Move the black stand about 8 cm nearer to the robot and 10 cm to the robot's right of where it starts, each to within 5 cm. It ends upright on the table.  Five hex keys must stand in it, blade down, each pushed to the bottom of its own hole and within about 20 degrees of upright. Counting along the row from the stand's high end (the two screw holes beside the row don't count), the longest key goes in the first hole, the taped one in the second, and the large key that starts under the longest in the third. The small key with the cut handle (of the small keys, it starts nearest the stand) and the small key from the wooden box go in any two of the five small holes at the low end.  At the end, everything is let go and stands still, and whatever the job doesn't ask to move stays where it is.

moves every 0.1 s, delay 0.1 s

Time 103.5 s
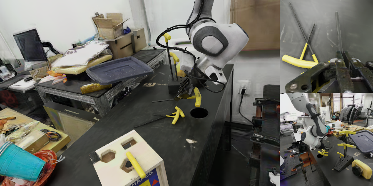C527 R520602416431571517515491598008e583450370

R532459502532448512493
R528463503535447513493
R524465507538448513493
R521467510541450514493
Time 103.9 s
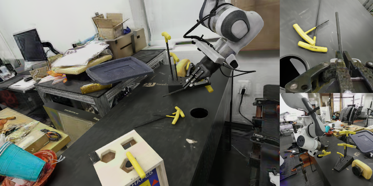C527 R531592418421562498466459585008e594445371

R518468516544452514493
R516470522546454515493
R514471528549457513493
R512473532551459512493
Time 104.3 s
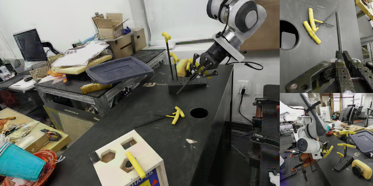C527 R538584421419556485442426535008e600444372

R510475536553461510493
R507476539554462508493
R504478543555463505493
R503480546556464502493
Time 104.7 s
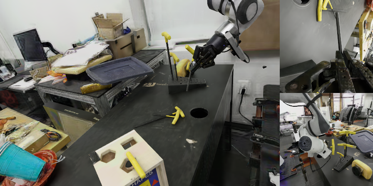C527 R542579431420558485448420469008e602444373

R500484550557465497493
R497486552558467494493
R492488553557468490493
R487490552555470488493
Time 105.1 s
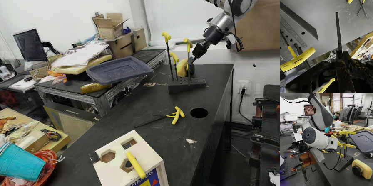C527 R543575445425566495467456416008e602443372

R487497552540478490493
R489503552526485494493
R493510549514492497493
R496516548507496498493
